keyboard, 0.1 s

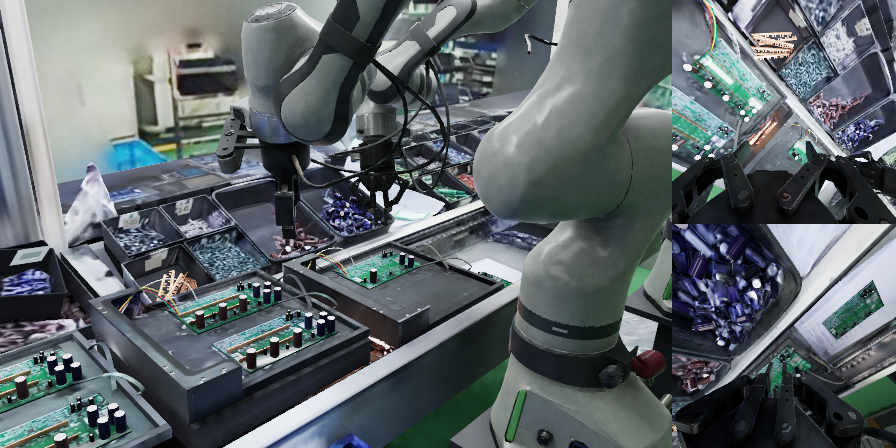R 96 454 1187, 6 93 -35, 100 -8 -5, 17. L -74 351 922, 2 94 34, 2 -34 94, 88. Camera 521, 0 36 93, 100 0 0

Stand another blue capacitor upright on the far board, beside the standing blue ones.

R> a5 r3 w7 i3 e2
